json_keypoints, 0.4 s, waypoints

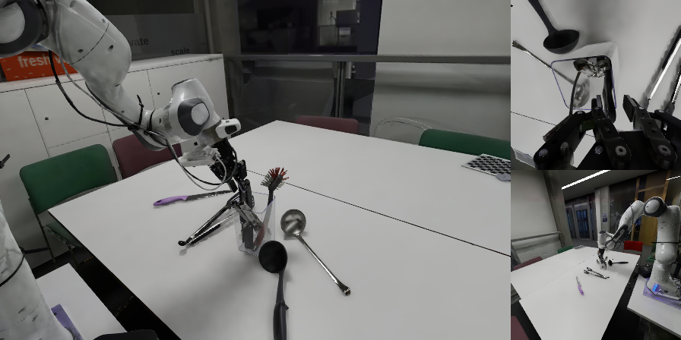R 584 -33 194, 24 -25 -94, -10 96 -28, 37. Camera 28 -656 639, 65 64 -42, 68 -73 -6
{"arm": {"points": [555.5, -2.9, 307.1, 586.7, -60.0, 202.4, 581.3, -5.7, 186.5]}}

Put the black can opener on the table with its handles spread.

{"arm": {"points": [561.4, -4.5, 303.8, 593.0, -45.1, 194.9, 591.1, -25.7, 189.0]}}
